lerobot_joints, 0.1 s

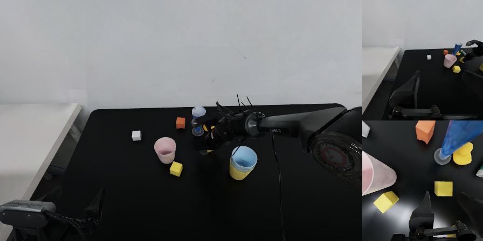R joints 34 124 -76 -8 25 15, 399 -51 47, 32 14 -94, 41 -91 0, 62. L joints -5 1 1 2 23 -4, 175 282 205, 93 -10 -35, -10 -99 2, 100. Camera 20 33 629, 66 2 -75, -1 -100 -4
{"right_j1.pos": 34.3, "right_j2.pos": 124.4, "right_j3.pos": -76.1, "right_j4.pos": -7.6, "right_j5.pos": 25.0, "right_j6.pos": 14.8, "right_grip.pos": 62, "left_j1.pos": -5.0, "left_j2.pos": 1.0, "left_j3.pos": 0.8, "left_j4.pos": 2.1, "left_j5.pos": 22.8, "left_j6.pos": -4.5, "left_grip.pos": 100}

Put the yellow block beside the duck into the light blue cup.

{"right_j1.pos": 34.1, "right_j2.pos": 125.8, "right_j3.pos": -76.9, "right_j4.pos": -8.8, "right_j5.pos": 24.0, "right_j6.pos": 15.4, "right_grip.pos": 62, "left_j1.pos": -5.0, "left_j2.pos": 1.0, "left_j3.pos": 0.8, "left_j4.pos": 2.1, "left_j5.pos": 22.8, "left_j6.pos": -4.5, "left_grip.pos": 100}
